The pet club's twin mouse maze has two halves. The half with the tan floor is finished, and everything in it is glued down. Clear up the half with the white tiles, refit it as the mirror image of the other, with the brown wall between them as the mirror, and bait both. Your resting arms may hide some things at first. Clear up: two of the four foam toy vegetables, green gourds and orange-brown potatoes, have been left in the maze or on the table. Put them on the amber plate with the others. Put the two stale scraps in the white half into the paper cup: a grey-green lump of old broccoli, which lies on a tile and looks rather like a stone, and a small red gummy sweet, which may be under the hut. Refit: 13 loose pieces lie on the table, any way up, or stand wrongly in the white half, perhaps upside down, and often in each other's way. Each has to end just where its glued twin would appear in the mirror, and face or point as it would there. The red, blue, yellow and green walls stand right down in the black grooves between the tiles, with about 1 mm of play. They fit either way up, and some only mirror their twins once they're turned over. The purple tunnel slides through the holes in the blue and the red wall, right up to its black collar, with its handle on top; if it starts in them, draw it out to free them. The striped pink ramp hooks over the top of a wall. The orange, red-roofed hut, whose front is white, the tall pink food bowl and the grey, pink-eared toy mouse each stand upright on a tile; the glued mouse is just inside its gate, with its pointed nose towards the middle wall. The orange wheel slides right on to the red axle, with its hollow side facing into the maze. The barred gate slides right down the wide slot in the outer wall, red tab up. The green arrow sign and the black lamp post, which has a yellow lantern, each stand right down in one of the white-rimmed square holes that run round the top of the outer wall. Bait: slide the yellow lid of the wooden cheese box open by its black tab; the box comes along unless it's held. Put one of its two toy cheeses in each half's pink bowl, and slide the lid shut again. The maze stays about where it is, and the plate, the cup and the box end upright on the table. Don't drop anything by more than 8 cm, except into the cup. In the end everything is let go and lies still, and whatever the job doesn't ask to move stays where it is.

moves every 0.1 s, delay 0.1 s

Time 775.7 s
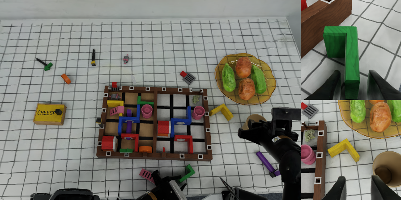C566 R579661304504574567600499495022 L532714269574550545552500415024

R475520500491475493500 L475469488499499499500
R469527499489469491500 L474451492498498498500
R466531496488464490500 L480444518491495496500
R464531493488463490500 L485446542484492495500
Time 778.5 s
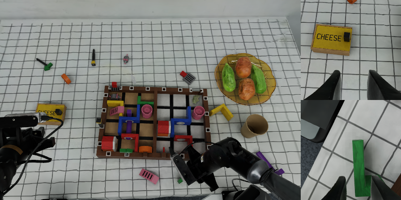C566 R538703272477597488449499586022 L424663297496575566600499507024

L499496501503499499500
L499496501
L499496502
L500497501
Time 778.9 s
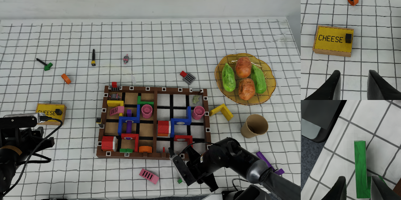C566 R538703272478597487449500586022 L423662298495574567600499508024

L501498501
hold
hold
hold
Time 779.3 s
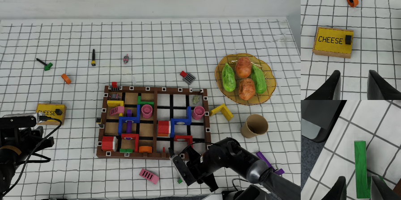C566 R538703271478597487449500586022 L423662298495574568600499508024

R498507501500498500500
R495514502500496500500
R494520501501497500500
R494523501
R496516500
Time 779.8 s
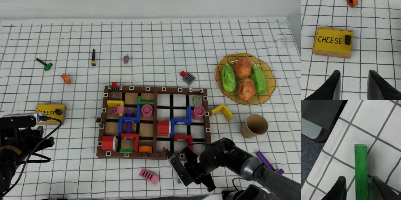C566 R536709271479597486447501585022 L423662298496574568600499508024

R498508501
R499502501
hold
R501501499500498500478
